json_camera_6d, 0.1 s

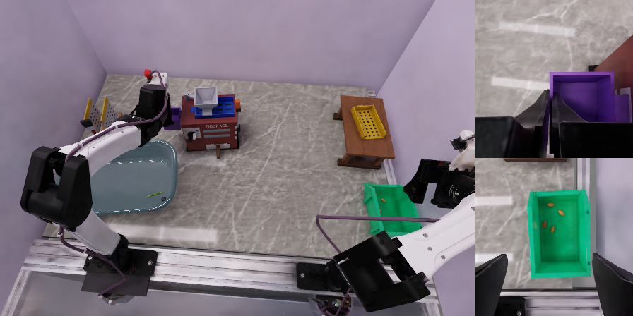R 460 73 657, 4 -25 97, 100 7 -3, 85. L -245 -148 905, -8 -46 89, 100 -2 8, 3. Camera 849, 1 -50 -87
{"right": {"position": [0.460, 0.073, 0.657], "rotation": [0.062, -0.964, -0.257, 0.997, 0.071, -0.026], "gripper": 0.085}, "left": {"position": [-0.245, -0.148, 0.905], "rotation": [0.017, -0.890, -0.456, 0.996, -0.022, 0.082], "gripper": 0.003}}

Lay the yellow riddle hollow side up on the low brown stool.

{"right": {"position": [0.460, 0.073, 0.657], "rotation": [0.062, -0.964, -0.258, 0.997, 0.071, -0.026], "gripper": 0.086}, "left": {"position": [-0.240, -0.147, 0.906], "rotation": [0.002, -0.883, -0.469, 0.996, -0.038, 0.077], "gripper": 0.000}}
